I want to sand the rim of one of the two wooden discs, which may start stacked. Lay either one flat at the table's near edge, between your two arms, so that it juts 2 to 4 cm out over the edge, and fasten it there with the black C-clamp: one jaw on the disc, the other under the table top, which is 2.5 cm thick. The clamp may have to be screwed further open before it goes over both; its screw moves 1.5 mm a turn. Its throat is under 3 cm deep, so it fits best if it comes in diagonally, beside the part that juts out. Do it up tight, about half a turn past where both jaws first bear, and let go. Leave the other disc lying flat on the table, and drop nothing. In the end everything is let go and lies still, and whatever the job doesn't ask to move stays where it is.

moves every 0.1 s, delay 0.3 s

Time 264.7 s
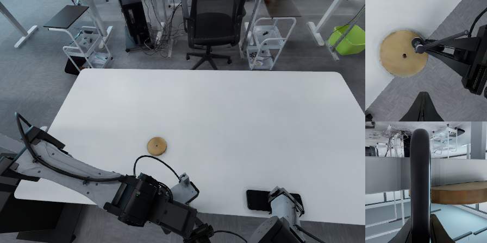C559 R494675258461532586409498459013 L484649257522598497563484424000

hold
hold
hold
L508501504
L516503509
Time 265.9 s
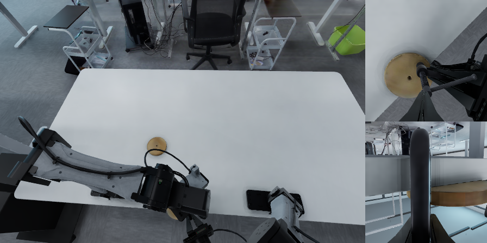C559 R493675258459529587409498458013 L493653265519598500565487425000

L517518486498503499500
L519514476499502502500
L511507466
L503497459
L501493471498499497500
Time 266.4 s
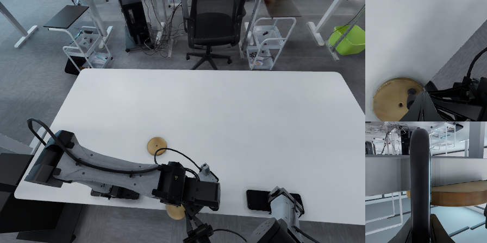C559 R493675258459529587409499458013 L501660266521598499563485424000

L491493477497498497500
L481493482497497498500
L471494487498498498500
L466497494
L470500508
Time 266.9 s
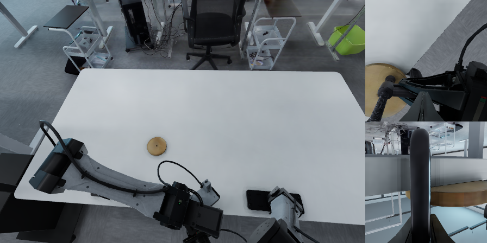C559 R493675258459529587409499458013 L499662255520598498561486422000

L475500517
L480500524
L483500528
L493501532
L502503533
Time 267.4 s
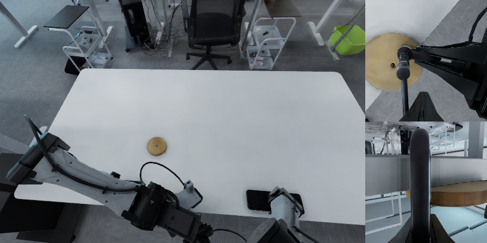C559 R493675258459529587409499458013 L487660255522597496561483423000

L515503526501503501500
L523502519500504500500
L531501511500505500500
L537495507499504497500
L536492504499504496500
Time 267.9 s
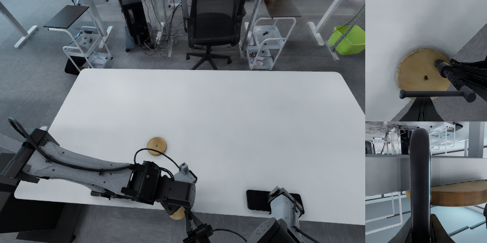C559 R493675258459528587409499458013 L484661269520598498565485426000

L526493502498503496500
L522493496498503496500
L520494492498502497500
L521493490498502497500
L521494489498501497500
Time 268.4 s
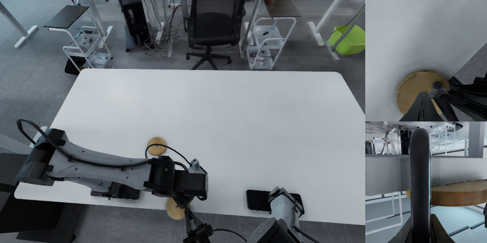C559 R493675258459528587409498458013 L492662272519598499564487424000

L520494488498501496500
L519494488498501497500
L519494489498500497500
L517494490498500497500
L514494492498500497500
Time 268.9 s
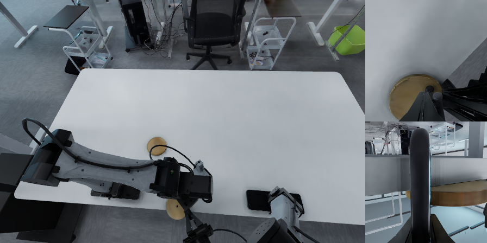C559 R493675258459528587409498458013 L495662271518598498563487423000

L513494493499500497500
L513494494499500497500
L513494494499500497500
L513494494498500497500
L510495495498500497500
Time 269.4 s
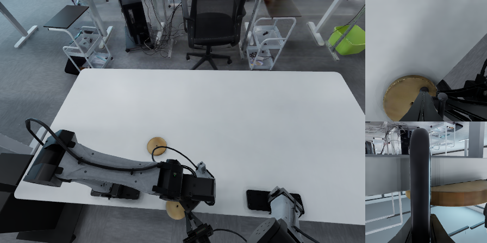C559 R493675258459528587409498458013 L497662269519598498563487423000

L506497496
L502499497
L501500498
hold
hold
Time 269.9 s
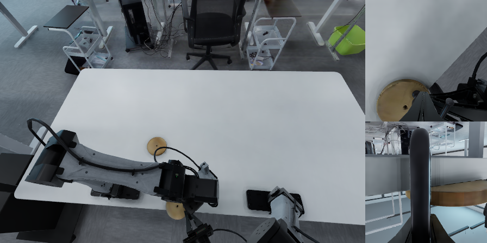C559 R493675258459528587409498458013 L500661269521598498563485424000

hold
hold
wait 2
L505500489
L510500479
L502500472
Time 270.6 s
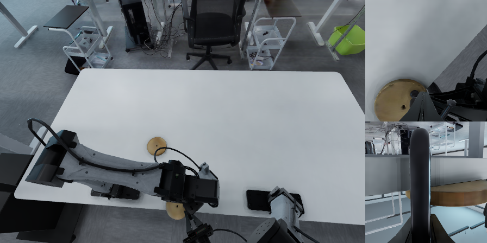C559 R493675258459528587409498458013 L500661268522598497563484424000

L491501472
L481501477
L476501483502497500500
L468501494502496501500
L464502502503496501500
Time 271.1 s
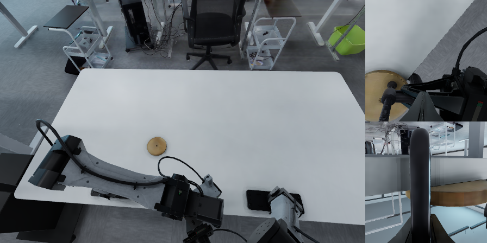C559 R493675258459528587409498458013 L501661257522598495560483422000

L462503512503496501500
L460504518504497501500
L462505529504498502500
L465506536504498502500
L476507544504499502500
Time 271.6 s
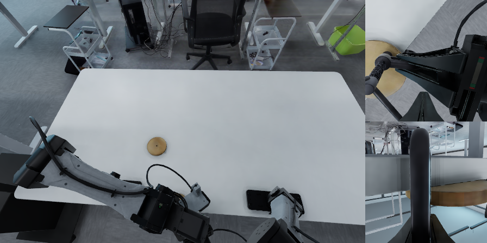C559 R493675258459528587409499458013 L491659252523597493561480423000

L486508549504500502500
L502509545505502503500
L514510538506504504500
L525509525505505504500
L535503517503504501500
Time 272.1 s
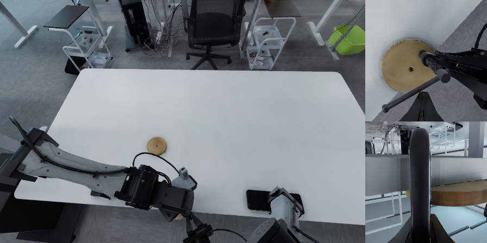C559 R493675258459528587409499458013 L485658264525597493564478427000

L527499511502503499500
L520498500502503499500
L515499492
L515499489
L510500491
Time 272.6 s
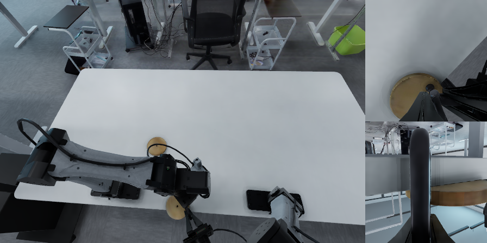C559 R493675258459528587409499458013 L495662272521598496564483425000

L507499492
L506499493
L505499492
L504500493
L503500494
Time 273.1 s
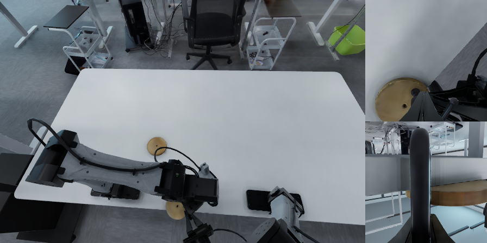C559 R493675258459528587409499458013 L500661267521598495562483423000

L503501495
L503501495
L502501497
hold
L500500502
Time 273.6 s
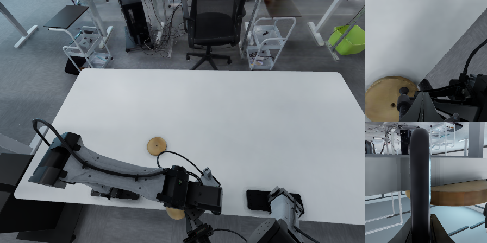C559 R493675258459528587409499458013 L501661264521598495562483423000

L500501503
L500501503
L500501503
L500500503
L500500503
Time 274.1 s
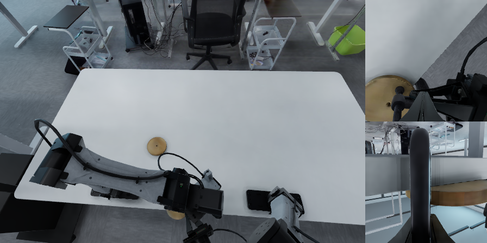C559 R493675258459528587409499458013 L502661262521598495562483423000

L500500502
hold
hold
hold
hold
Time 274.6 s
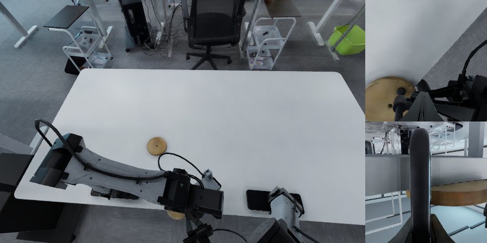C559 R493675258459528587409499458013 L502661263521598497562484423000

L499491500
L499482500
R501500498 L497470499
R502500497 L495462498
R503500495 L483469494499499497500
R503500494 L476478491499499495500
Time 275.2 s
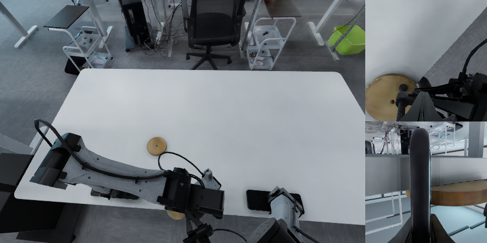C559 R493675258459528587409499458013 L501659263519598497563486423000

R503500493 L472488491499499496500
R503500493 L469499495
R503500494 L471505498501498502500
R503500494 L475506499501498503500
R503500494 L478505499
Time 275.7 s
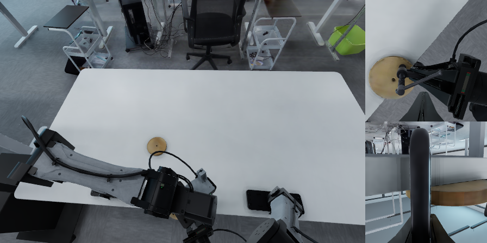C559 R493675258459528587409498458013 L497648260524597496561482423000

R503500494 L481505500
R503500494 L481505501
R503500494 L482505501
R503500494 L482505501
R503500494 L483505501
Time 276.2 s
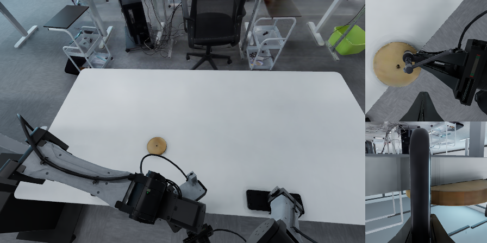C559 R493675258459528587409498458013 L490649258523597497562483423000

R503500494 L485505502
R503500494 L488505503
R503500494 L490505503
R503500494 L490505503
R503500494 L490505503
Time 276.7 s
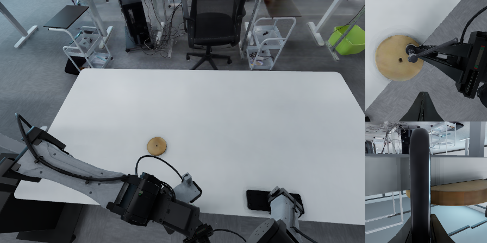C559 R493675258459528587409498458013 L487648257523597497562482424000

R503500494 L490505503
R503500494 L493504502
R503500494 L496502501
R503500494 L498501501
R503500494
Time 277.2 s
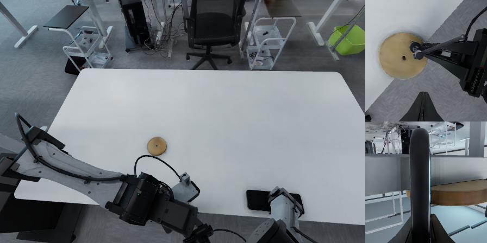C559 R493675258459528587409498458013 L485649258522597497563484424000

R503500494
R503500494
R503500494499500500525
R503500494499500500525
R502503494498500501519
R501507494495502502500
R501507496496502501500
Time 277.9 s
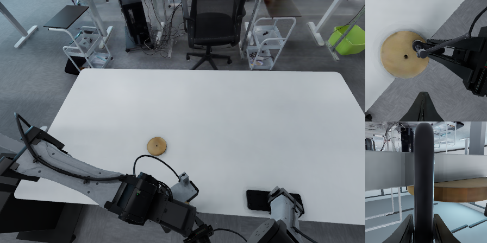C559 R494673258459526587410501457028 L484650258522598498563484424000

R501506497496502501500
R503504491497502500500 L496498509
R506501485 L492497518
R511499478 L488494528
R514501475 L486493534
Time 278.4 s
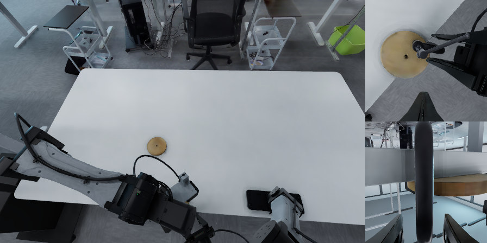C559 R494673257458526587410499457038 L484650258522598498563484424000

R514504478 L487493530499503499500
R514503477498503501500 L487494529499505499500
R516502477499503500500 L486494530498506500500
R515503478499503500500 L487495528498506501500
R511507488499503500500 L488494527498507500500
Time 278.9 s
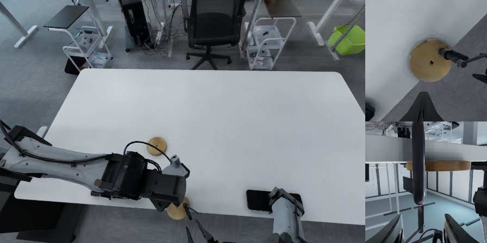C559 R498669247457527586410499455038 L478647271523597500566485427000

R507509497499504500500 L488494527498507500500
R504508503501503498500 L489494525498507499500
R503508503502502497500 L495495515498508498500
R503507503503502497500 L498494511498508498500
R502507503503502497500 L498494510498507498500
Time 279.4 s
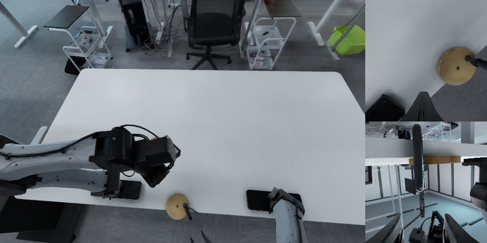C559 R501667240457528586410495456038 L471645286521598501568486428000

R502506503502501498500 L499493512498505498500
R501503502 L501492510498505497500
L503491508498505496500
L505490507498505496500
L505490507499504496500
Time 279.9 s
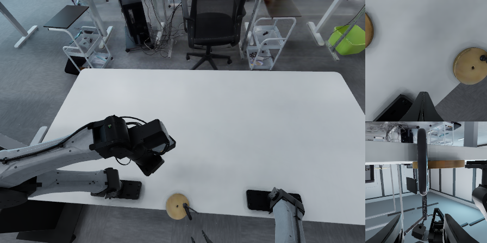C559 R502669240459528587409498458038 L467645293519598499566487426000

L506489507499503496500
L506490508499503496500
L507490506499503496500
L508491503499503496500
L509492501498503496500
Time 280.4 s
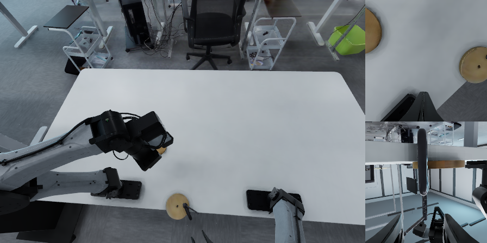C559 R502669240459528587409498458038 L465644296519598499565486425000

L509492501498502496500
L509492501498501496500
L509492501499501496500
L507494500499501497500
L504496500
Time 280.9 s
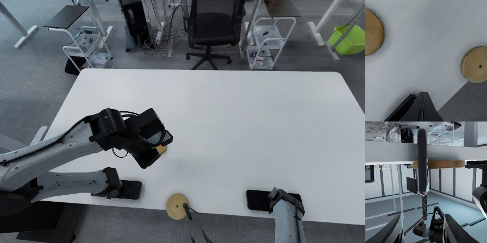C559 R502669240459528587409498458038 L465643297520598498564486424000

L503498501
hold
hold
hold
hold
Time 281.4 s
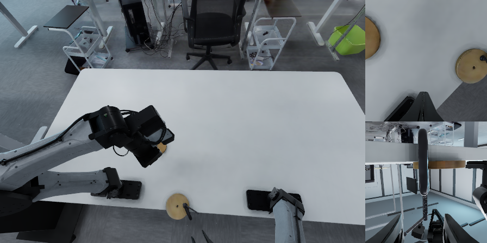C559 R502669240459528587409498458038 L467642297522597497562483424000

hold
hold
hold
hold
hold
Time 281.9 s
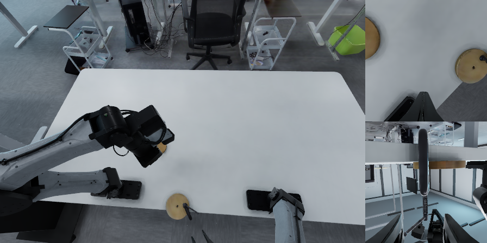C559 R502669240459528587409498458038 L467642297522597497562483424000

hold
hold
hold
hold
hold
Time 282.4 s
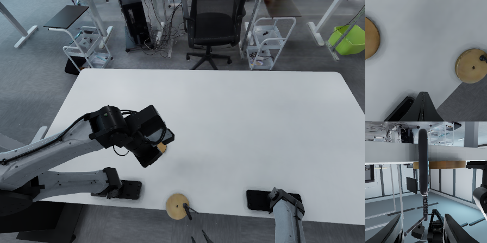C559 R502669240459528587409498458038 L467642297522597497562483424000

hold
hold
hold
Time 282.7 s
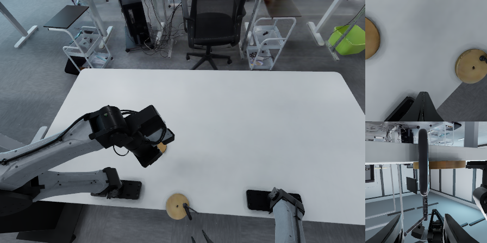C559 R502669240459528587409498458038 L467642297522597497562483424000

hold
hold
hold
hold
hold
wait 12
done
